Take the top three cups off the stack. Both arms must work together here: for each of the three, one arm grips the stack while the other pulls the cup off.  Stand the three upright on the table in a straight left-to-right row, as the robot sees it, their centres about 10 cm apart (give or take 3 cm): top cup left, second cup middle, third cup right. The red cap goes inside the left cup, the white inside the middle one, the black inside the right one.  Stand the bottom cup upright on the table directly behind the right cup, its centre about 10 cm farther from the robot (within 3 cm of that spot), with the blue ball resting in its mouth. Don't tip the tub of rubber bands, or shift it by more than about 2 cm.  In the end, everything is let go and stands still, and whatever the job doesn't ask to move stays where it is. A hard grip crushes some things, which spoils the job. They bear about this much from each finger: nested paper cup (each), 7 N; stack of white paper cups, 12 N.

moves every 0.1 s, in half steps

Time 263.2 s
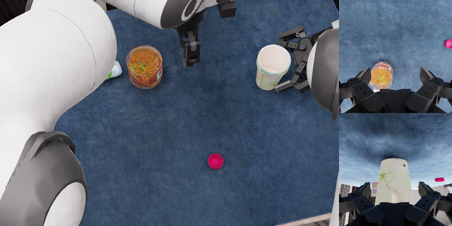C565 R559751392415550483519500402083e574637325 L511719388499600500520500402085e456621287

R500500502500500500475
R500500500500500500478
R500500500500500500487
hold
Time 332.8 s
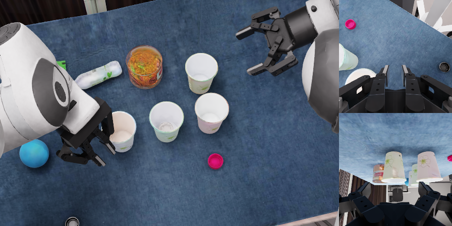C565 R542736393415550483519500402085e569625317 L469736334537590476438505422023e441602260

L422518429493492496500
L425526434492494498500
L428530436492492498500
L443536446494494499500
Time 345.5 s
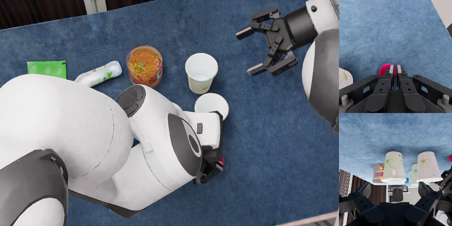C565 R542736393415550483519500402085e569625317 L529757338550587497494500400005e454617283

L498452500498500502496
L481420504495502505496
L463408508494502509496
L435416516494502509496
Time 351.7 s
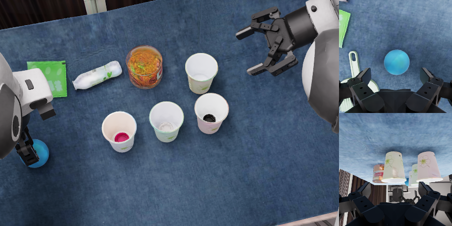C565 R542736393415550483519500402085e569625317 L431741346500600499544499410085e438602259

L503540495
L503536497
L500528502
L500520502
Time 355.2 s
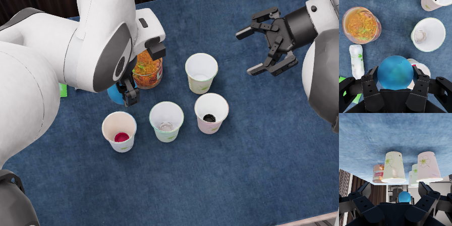C565 R542736393415550483519500402085e569625317 L482729371501600500544500410056e449609272

L595494550
L593494550
L591494550
L589496549
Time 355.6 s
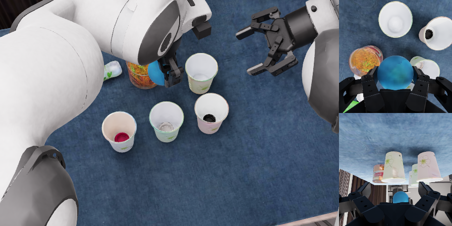C565 R542736393415550483519500402085e569625317 L503729381501600500544500410056e456616282

L577500542
L566500536
L546498525
L533496518
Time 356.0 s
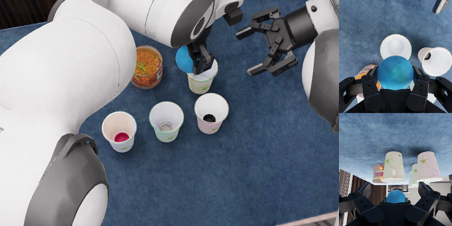C565 R542736393415550483519500402085e569625317 L515729387500600500544500410056e461624289

L512498509
L502498502
hold
hold
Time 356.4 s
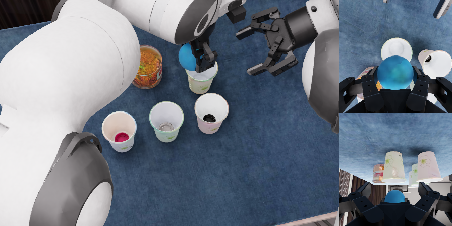C565 R542736393415550483519500402085e569625317 L516729388500600500545500410056e462625290

hold
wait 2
L517510506
L532520511
L526518512
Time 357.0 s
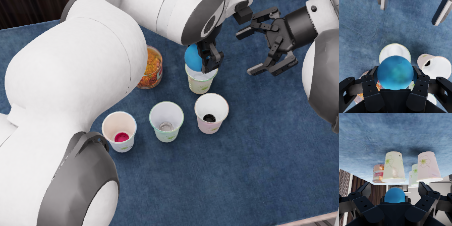C565 R542736393415550483519500402085e569625317 L520731389500600500544499410056e464627291

L510520509
L499518506
L505526505
L509524506
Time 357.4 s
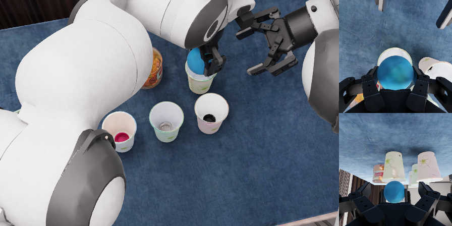C565 R542736393415550483519500402085e569625317 L521736390500600499545499410056e465630293

L505510505
L502506502
L500510502
L500516502
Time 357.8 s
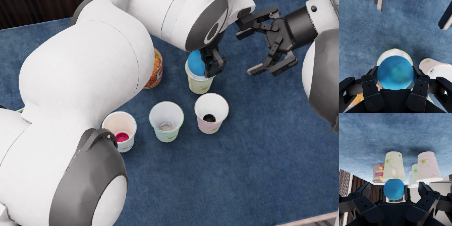C565 R542736393415550483519500402085e569625317 L521738390500600499545499410056e465631294

L501518504
L502516502
L502508502
hold
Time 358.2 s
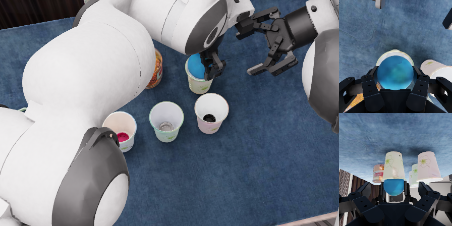C565 R542736393415550483519500402085e569625317 L521740390500600499545499410056e466632294

L502500502502500500520
L502500502502502500520
L500500500500502500519
L498500500500500500510
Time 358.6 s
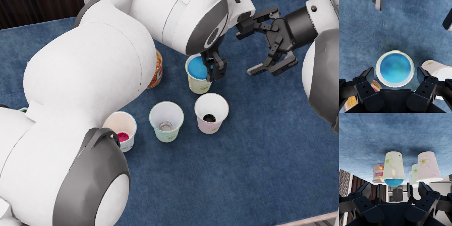C565 R542736393415550483519500402085e569625317 L521740390500600500544500410075e466632294

hold
hold
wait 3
L500478500
L500456500
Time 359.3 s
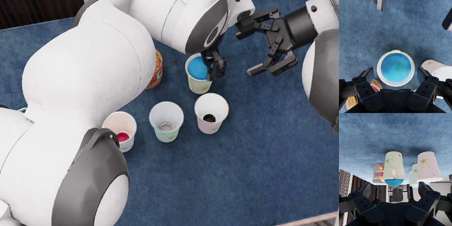C565 R542736393415550483519500402085e569625317 L521738390500600500544500410076e465631293

L500424498
L500412498
L498420500498500500509
L498436500498500500509
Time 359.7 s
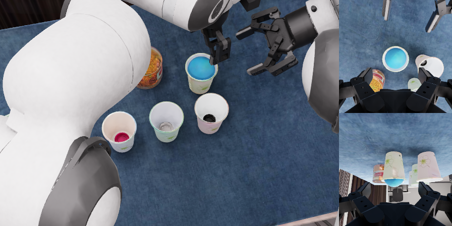C565 R542736393415550483519500402085e569625317 L521721390500600500544500410082e464626289

L500458500498500500505
L500468500
L500484500
hold
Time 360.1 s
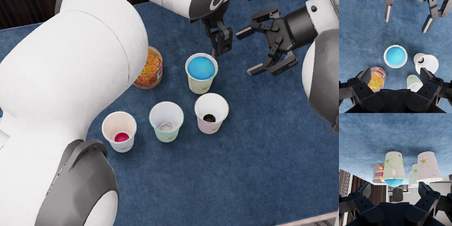C565 R542736393415550483519500402085e569625317 L522715390500600500545500410085e464624288

hold
hold
hold
hold
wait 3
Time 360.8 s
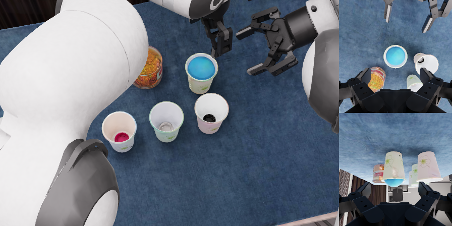C565 R542736393415550483519500402085e569625317 L522715390500600500544500410085e464624288

hold
hold
hold
hold
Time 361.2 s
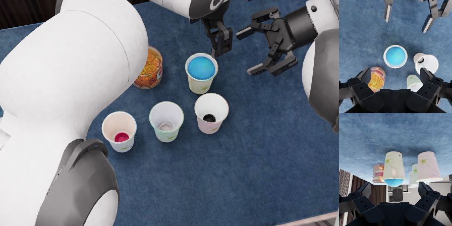C565 R542736393415550483519500402085e569625317 L522715390500600500544500410085e464624288

hold
hold
hold
hold
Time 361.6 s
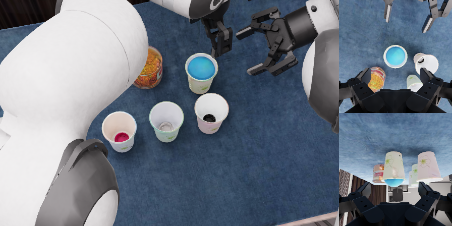C565 R542736393415550483519500402085e569625317 L522715390500600500544500410085e464624288

done
